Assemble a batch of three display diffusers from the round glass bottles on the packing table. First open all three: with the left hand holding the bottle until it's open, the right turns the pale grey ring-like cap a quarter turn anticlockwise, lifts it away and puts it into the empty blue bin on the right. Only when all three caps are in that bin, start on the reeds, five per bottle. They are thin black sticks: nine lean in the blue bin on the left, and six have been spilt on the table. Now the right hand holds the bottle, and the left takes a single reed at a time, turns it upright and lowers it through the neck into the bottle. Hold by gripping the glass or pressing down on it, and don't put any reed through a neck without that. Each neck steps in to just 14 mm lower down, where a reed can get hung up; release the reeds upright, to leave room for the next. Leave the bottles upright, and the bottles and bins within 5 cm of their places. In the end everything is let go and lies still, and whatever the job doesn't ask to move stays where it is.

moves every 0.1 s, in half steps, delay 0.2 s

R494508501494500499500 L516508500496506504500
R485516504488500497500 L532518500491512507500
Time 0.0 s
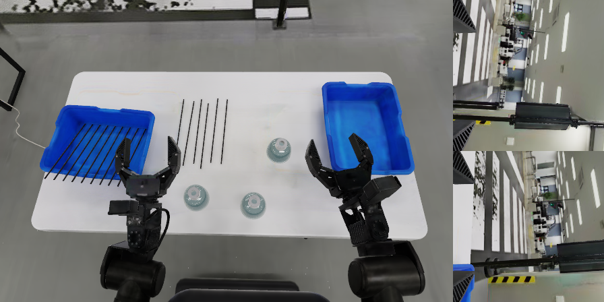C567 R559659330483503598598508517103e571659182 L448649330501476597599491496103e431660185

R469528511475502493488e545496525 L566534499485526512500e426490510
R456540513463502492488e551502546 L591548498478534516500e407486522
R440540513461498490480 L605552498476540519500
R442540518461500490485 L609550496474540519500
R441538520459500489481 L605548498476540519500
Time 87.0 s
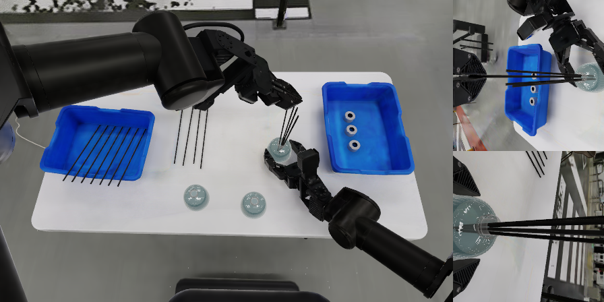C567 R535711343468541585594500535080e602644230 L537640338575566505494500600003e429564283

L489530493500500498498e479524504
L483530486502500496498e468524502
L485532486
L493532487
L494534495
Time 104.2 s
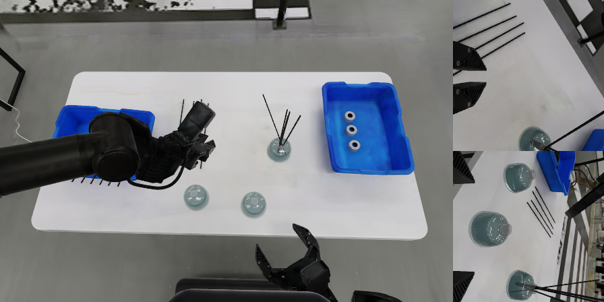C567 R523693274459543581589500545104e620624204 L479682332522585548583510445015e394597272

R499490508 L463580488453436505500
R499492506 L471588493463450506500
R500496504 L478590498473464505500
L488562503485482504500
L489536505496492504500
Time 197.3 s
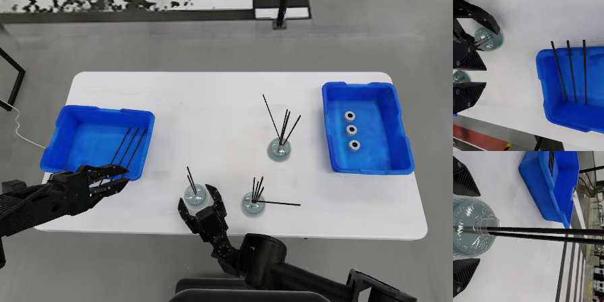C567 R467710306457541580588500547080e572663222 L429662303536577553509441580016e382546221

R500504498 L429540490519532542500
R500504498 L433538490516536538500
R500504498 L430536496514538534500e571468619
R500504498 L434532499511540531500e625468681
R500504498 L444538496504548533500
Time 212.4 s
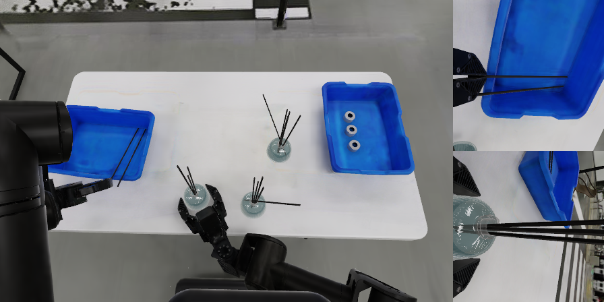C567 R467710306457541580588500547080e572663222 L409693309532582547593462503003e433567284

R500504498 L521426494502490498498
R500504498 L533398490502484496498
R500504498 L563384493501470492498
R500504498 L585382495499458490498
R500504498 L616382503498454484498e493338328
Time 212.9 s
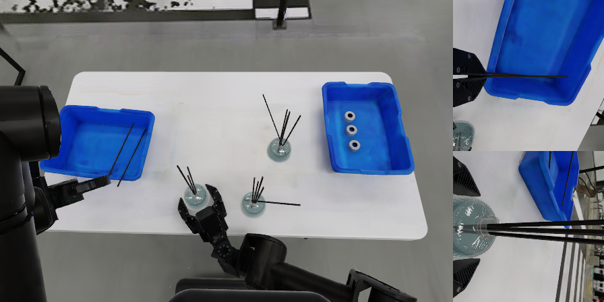C567 R467710306457541580588500547080e572663222 L415675306526582550591461517003e437549273

R500504498 L624388508496452481498e496372320
R500504498 L629394512492454477498
R500504498 L625398512487454474498
R500504498 L609402514483458474498e464468375
R500504498 L595404517481460472498e438484403
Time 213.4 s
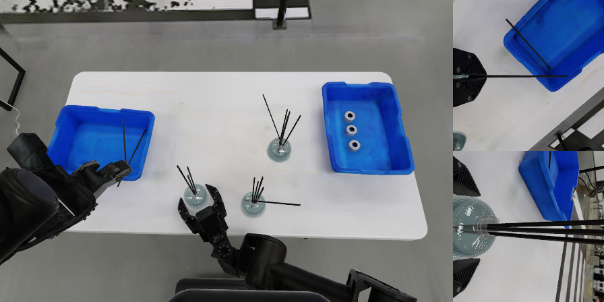C567 R467710306457541580588500547080e572663222 L441650305513585550564454561003e437520238

R500504498 L581412511477462467498
R500504498 L566420507475466467498
R500504498 L542432501472468465498e420514477
R500504498 L527442495468472462498e398524491
R500504498 L517460488466476458498
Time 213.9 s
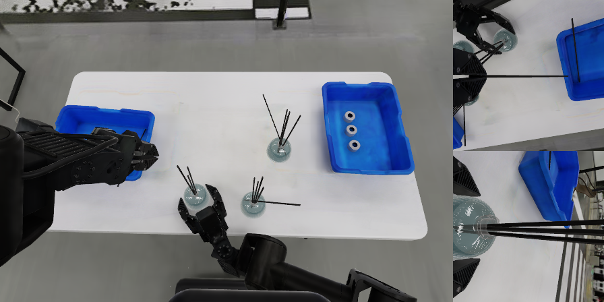C567 R467710306457541580588500547080e572663222 L458632304522592533525462589003e427518221

R500504498 L504476484466476458498
R500504498 L500502480465480454498
R500504498 L502520480465484454498e409552540
R500504498 L521536492470490462498
R500504498 L540540506479494473498
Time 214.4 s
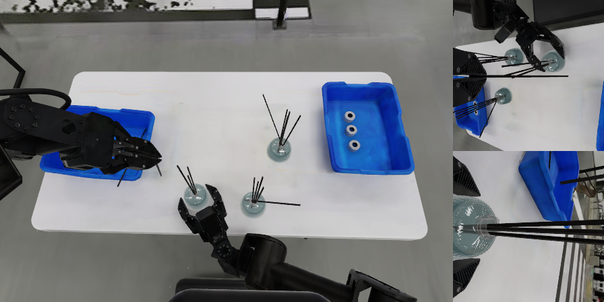C567 R467710306457541580588500547080e572663222 L461628298554584510498490599003e407525224

R500504498 L537528512490498485498
R500504498 L525516513497500494498
R500504498 L513504509
R500504498 L504500504
R500504498 L500498504
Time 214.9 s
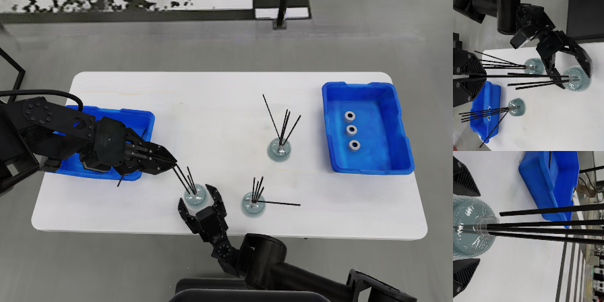C567 R467710306457541580588500547080e572663222 L468634299564577503495500600003e400532235

R500504498 L500498504
R500504498 L500498504
R500504498 L500498504
R500504498 L500498504
R500504498
R500504498
R500504498
R500504498
R500504498
R500504498
R500504498 L504504500
R500504498 L506508503
R500504498 L508518503
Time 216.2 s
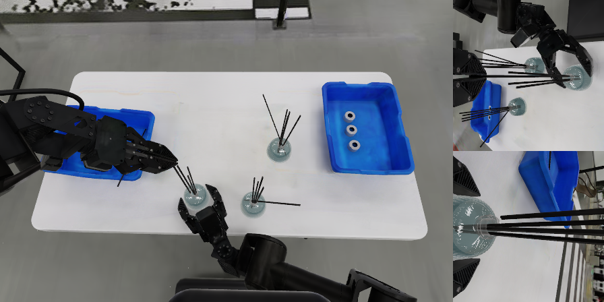C567 R467710306457541580588500547080e572663222 L468634300564577504494499600003e400532236

R500504498 L508524503
R500504498 L506530501
R500504498 L504530500
R500504498 L502528498
R500504498 L500526498
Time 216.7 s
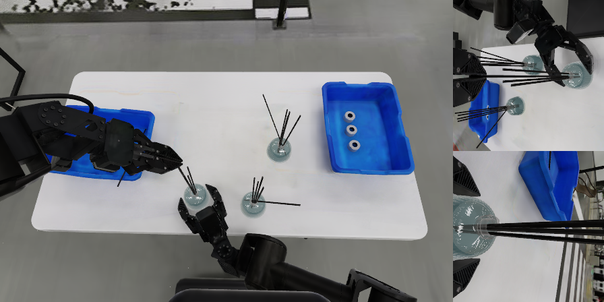C567 R467710306457541580588500547080e572663222 L470640301564577504494499600003e400534239

R500504498 L493522491
R500504498 L487518487500500498498
R500504498 L488520483
R500504498 L490522483502498498498
R500504498 L493528487
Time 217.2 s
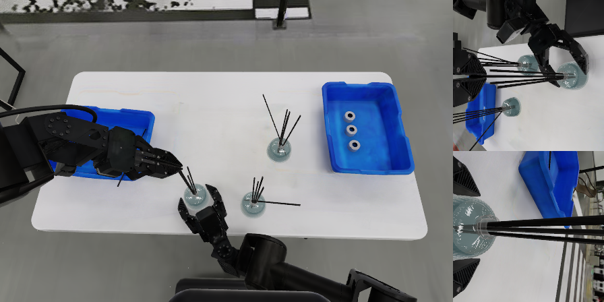C567 R467710306457541580588500547080e572663222 L468645300565576505495498600003e398537242

R500504498 L497532492
R500504498 L499534494
R500504498 L498532496
R500504498 L498524498e488518515
R500504498 L500516498e489516509
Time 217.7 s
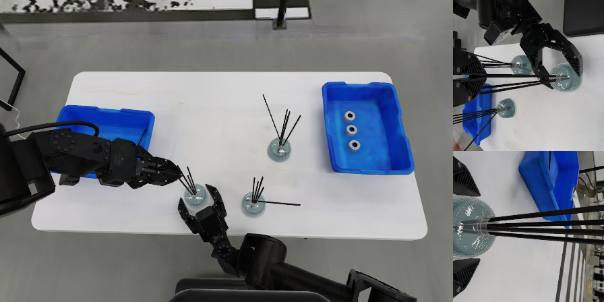C567 R467710306457541580588500547080e572663222 L468652298565576506494497600003e395540244

R500504498 L500508498
R500504498 L498504498
R500504498 L498504498
R500504498 L498504498
R500504498 L498504498
R500504498
R500504498
R500504498
R500504498
R500504498
R500504498
R500504498
R500504498
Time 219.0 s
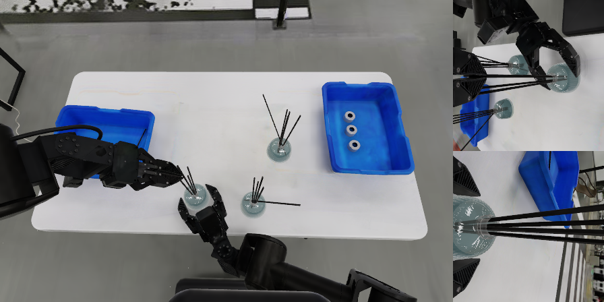C567 R467710306457541580588500547080e572663222 L468654298565576506494497600003e394542245

R500504498 L500498500498502500514
R500504498 L500498500498502500509
R500504498 L490484503502500502507
R500504498 L481470504
R500504498 L467470508512498519500
R500504498 L454476513522500537500
R500504498 L458498513529506546500
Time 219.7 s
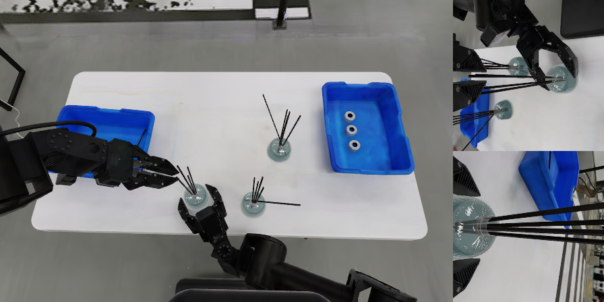C567 R467710306457541580588500547080e572663222 L463650299560580507494495600011e397538242

R500504498 L462524514533510550500
R500504498 L465542506533518548500
R500504498 L463548504531524546500e555482526
R500504498 L458552499530530540505e538498534
R500504498 L456552497530536538505
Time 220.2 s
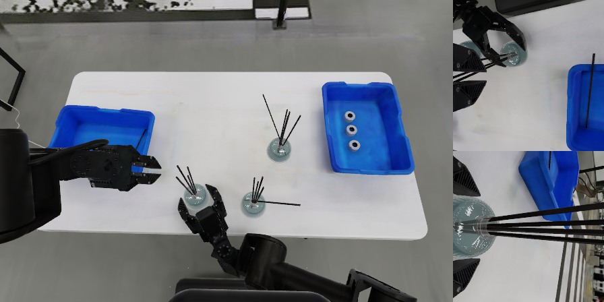C567 R467710306457541580588500547080e572663222 L451656303524593529513467593011e412527241

R500504498 L445552492528538533505
R500504498 L439552489525542531500e507524549
R500504498 L429550486521544527500e489532547
R500504498 L429546486520548520500
R500504498 L419542483516550518500
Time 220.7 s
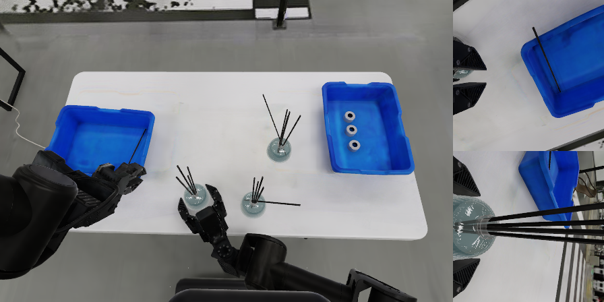C567 R467710306457541580588500547080e572663222 L437667305513586549558453567017e419531252

R500504498 L413540482514550518500
R500504498 L408538492512550515500
R500504498 L410538494508552515500
R500504498 L423546506507546513500e559596599
R500504498 L444558512503542510500e554612593
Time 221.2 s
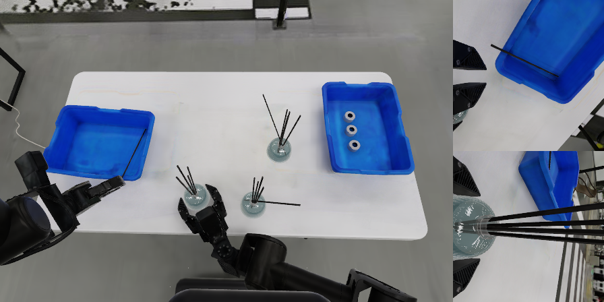C567 R467710306457541580588500547080e572663222 L420676303528581552586455523017e421543267

R500504498 L473550509499526506500
R500504498 L489532509500510504500
R500504498 L501512506e519522514
R500504498 L504504504e521514510
R500504498
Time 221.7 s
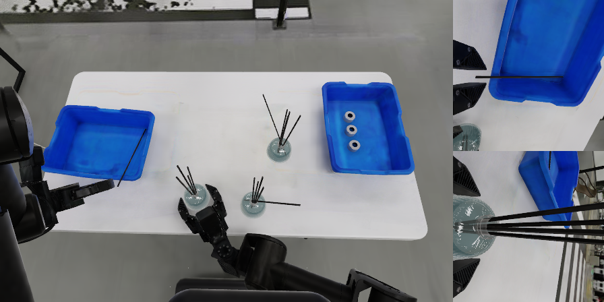C567 R467710306457541580588500547080e572663222 L413685306534581547591459505017e428558280

R500504498
R500504498
R500504498
R500504498
R500504498
R500504498
R500504498
R500504498
R500504498
R500504498
R500504498 L502506502
R500504498 L506514503
R500504498 L513528506
R500504498 L517536510e514536518
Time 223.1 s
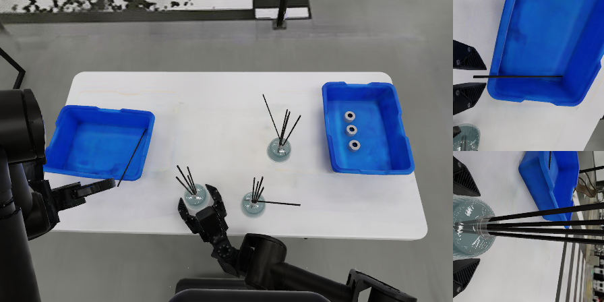C567 R467710306457541580588500547080e572663222 L414686306534581547591459504017e431561282

R500504498 L515532508e516532516
R500504498 L514526504
R500504498 L506512503500500500483
R500504498 L502504500500500500483
R500504498 L500502500500500500490
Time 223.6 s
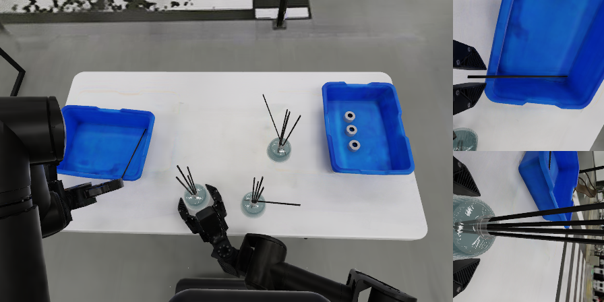C567 R467710306457541580588500547080e572663222 L416693308534581547591459505011e432566284

R500504498
R500504498 L500484498
R500504498 L503468494500498500500
R500504498 L515428494502490500498
R500504498 L527398491502484498498
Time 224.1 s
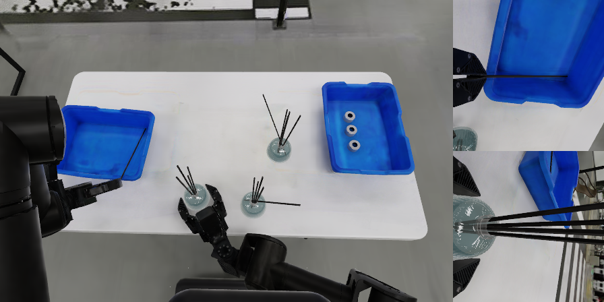C567 R467710306457541580588500547080e572663222 L417690308534581547591459505003e433560281

R500504498 L552382500502470496498
R500504498 L572378506503458492498
R500504498 L605380512500454484498e494350334
R500504498 L611386514494450481498e489380326
R500504498 L613390519489454477498
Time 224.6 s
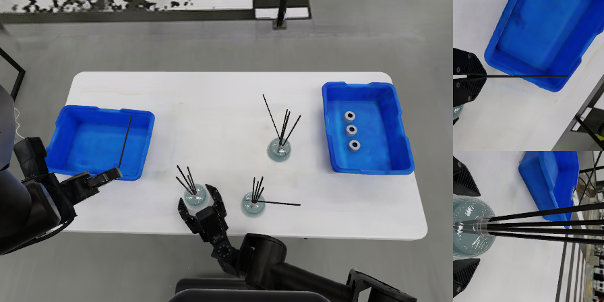C567 R467710306457541580588500547080e572663222 L429663308520581555583456534003e437534259

R500504498 L607394518485456474498
R500504498 L586398522479460472498e444472385
R500504498 L573402516475464471498e417490414
R500504498 L555408512473464467498
R500504498 L542416507470470464498
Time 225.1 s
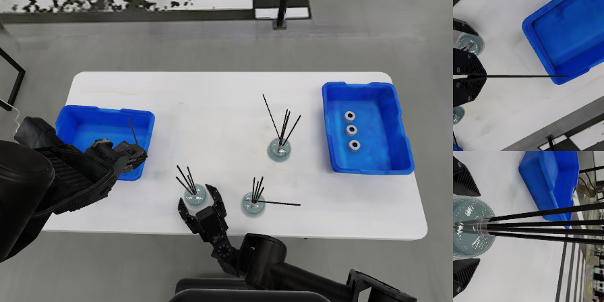C567 R467710306457541580588500547080e572663222 L450640310516588545548453574003e430518228

R500504498 L520432502466472462498e417522485
R500504498 L506444499466472462498e410528496
R500504498 L499462490464476460498
R500504498 L492474485464480460498
R500504498 L494498479462480458498
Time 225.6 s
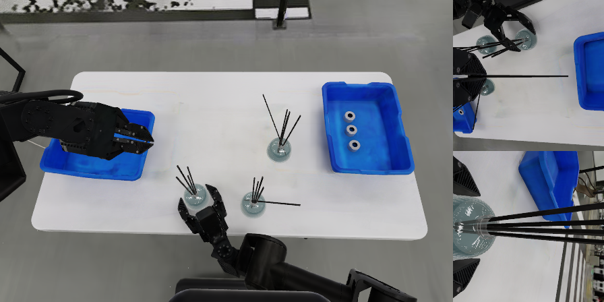C567 R467710306457541580588500547080e572663222 L456624308538590522513471595003e412523223

R500504498 L501514474460482457498
R500504498 L521528474469488468498
R500504498 L538532480478492477498
R500504498 L540524482487498487498
R500504498 L530516487494502495498
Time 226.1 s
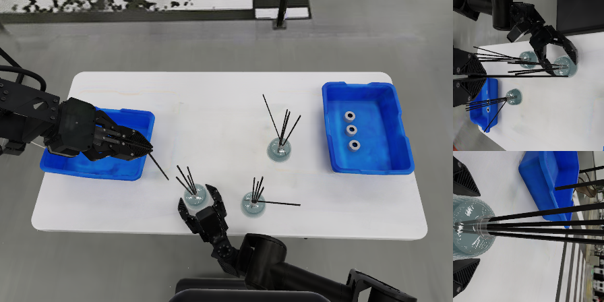C567 R467710306457541580588500547080e572663222 L460627303563578505495497600003e401529228

R500504498 L517506494
R500504498 L507504495
R500504498 L502502496
R500504498 L502502496
R500504498 L502502496
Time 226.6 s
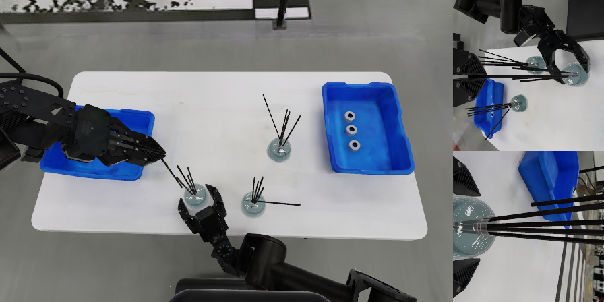C567 R467710306457541580588500547080e572663222 L463628302564577503495500600003e400531232

R500504498
R500504498
R500504498
R500504498
R500504498
R500504498
R500504498
R500504498
R500504498 L504502500
R500504498 L508504499
R500504498 L514508500
R500504498 L520512498
R500504498 L524516499
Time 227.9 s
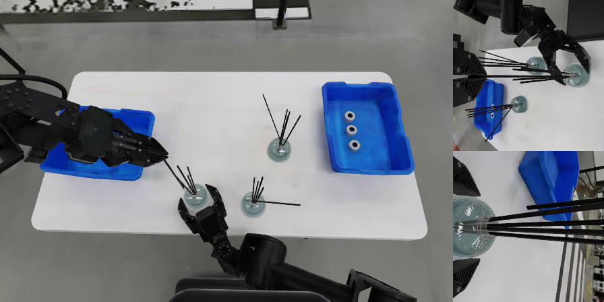C567 R467710306457541580588500547080e572663222 L465629301564576503495500600003e401531233

R500504498 L524516499
R500504498 L514524498
R500504498 L506530497
R500504498 L502532498
R500504498 L502532498
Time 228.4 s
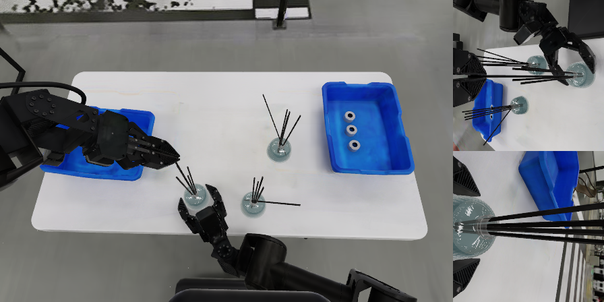C567 R467710306457541580588500547080e572663222 L469635301564577503495500600003e402531237

R500504498 L500532498
R500504498 L500530498
R500504498 L500528500
R500504498 L500526500
R500504498 L500524500e486518515
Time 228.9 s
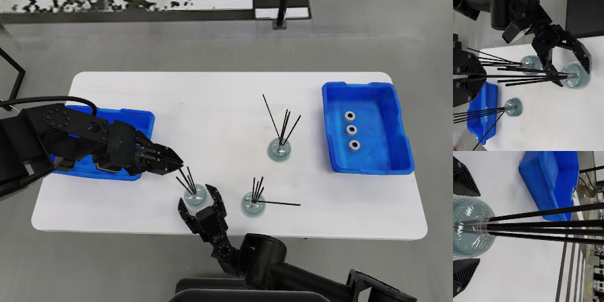C567 R467710306457541580588500547080e572663222 L470642301564577503496500600003e401534242

R500504498 L500526502e486520515
R500504498 L500520502
R500504498 L498514504
R500504498 L500504504
R500504498
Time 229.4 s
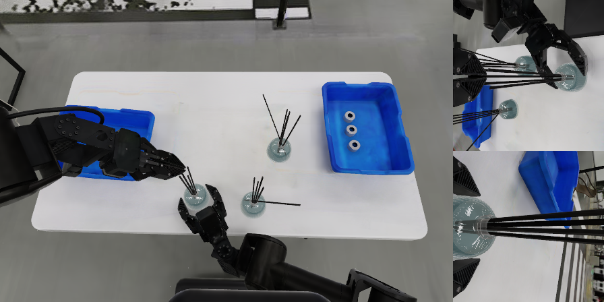C567 R467710306457541580588500547080e572663222 L470648301564577503496500600003e399537246

R500504498
R500504498
R500504498
R500504498
R500504498
R500504498
R500504498
R500504498
R500504498
R500504498
R500504498
R500504498 L498500500500500500514
R500504498 L498498500500500500509
R500504498 L494490499500500500507
L490484499
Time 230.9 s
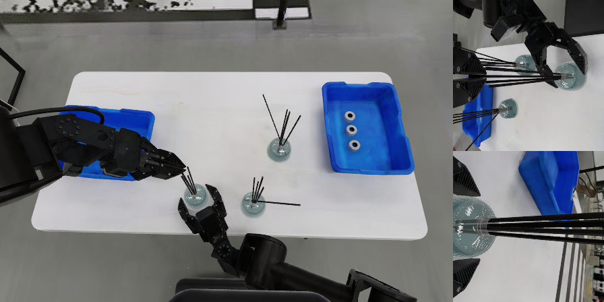C567 R467710306457541580588500547080e572663222 L470648301564577503495500600011e399537245

L476464497
L462450496
R500502498498500500525 L440450495500498500527
R500502498498500500525 L426460494500498500527
R500496500500500500521 L424472494500498500540
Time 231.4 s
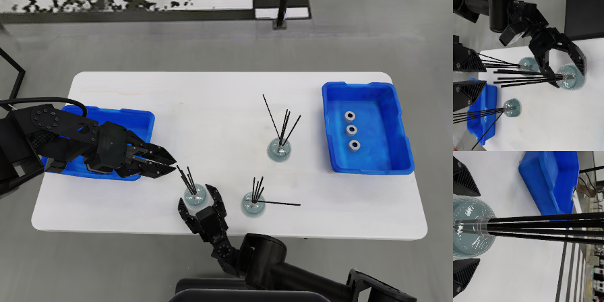C567 R467711305457542580588500548081e572662222 L463638300565576502496500600018e397536237

R499486508504500502510 L428478494500498500530
R502480502 L428482492500498500540e471516456
R505476494 L430482492500498500531e473516457
R515468477 L440486493500498500535
R522464464 L448488494500498500523
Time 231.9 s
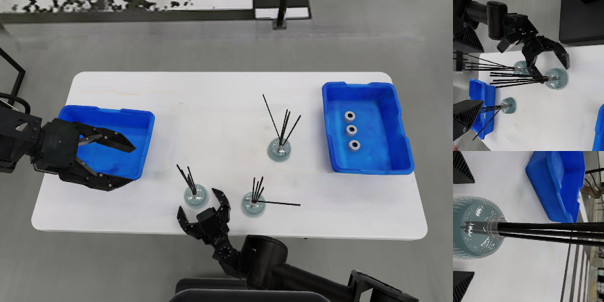C567 R468712303457543579588500548104e574662220 L445632298565576502496500600076e391537226

R528456447 L464492496500500500519
R533450435 L478496498500500500510
R529454441 L490500497500500500505
R526458451 L494502497
R515466470
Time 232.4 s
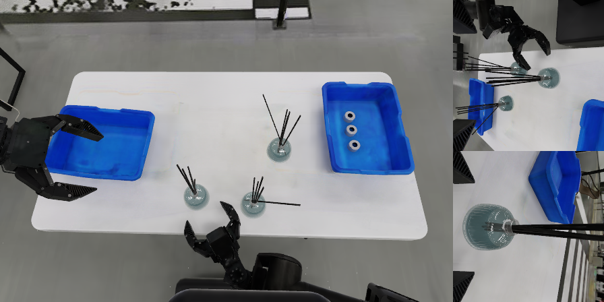C567 R476705289457544579588499548104e583659215 L437630297565576503495500600103e388538221

R508474483
R502480498
R502484504
R499484508
R499484508
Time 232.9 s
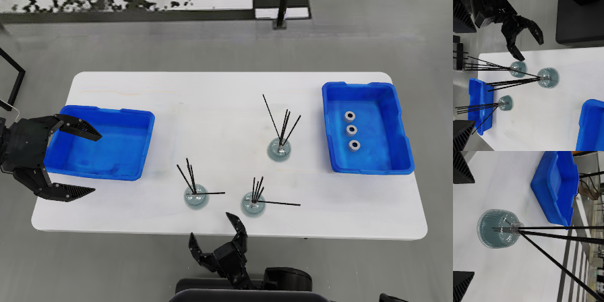C567 R479702283456544579587500549104e588657211 L437630297565576503495500600103e388539221

R499484508
R499484508
R497486508
R497486508
R499486510
R499484510
R499484510
R497486510
R499486510
R499484510
R499484510
R499484510
R499486510
R499486510
R499486510
R499486510
R499484510
R499488508
R499490506
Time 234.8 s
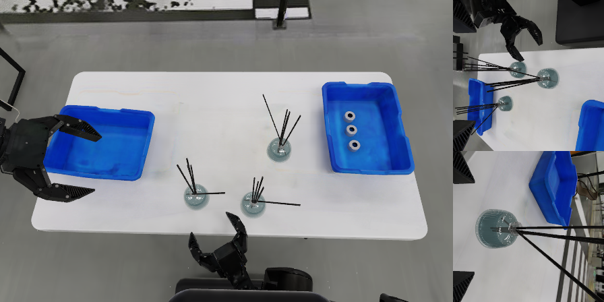C567 R479701284456543579587500548104e588657211 L437630297565576503495500600103e388539221

done
